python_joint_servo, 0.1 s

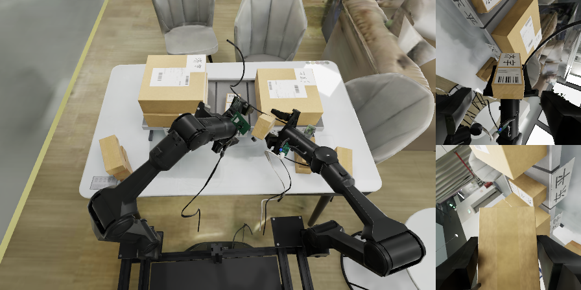R joints 17 63 -43 91 15 29, 328 -130 291, 80 52 -28, -50 34 -80, 62. L joints -52 82 -100 1 60 -97, 251 -21 388, 49 -59 -64, 49 -42 76, 83. Camera -136 49 954, 50 0 -87, -1 -100 -1
right.servo_j([0.298, 1.107, -0.750, 1.587, 0.270, 0.512])
right.gripper.move(0.062)
left.servo_j([-0.907, 1.428, -1.738, 0.023, 1.053, -1.698])
left.gripper.move(0.083)

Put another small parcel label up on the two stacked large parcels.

right.servo_j([0.305, 1.081, -0.756, 1.630, 0.316, 0.522])
right.gripper.move(0.051)
left.servo_j([-0.922, 1.451, -1.737, -0.036, 1.003, -1.727])
left.gripper.move(0.084)
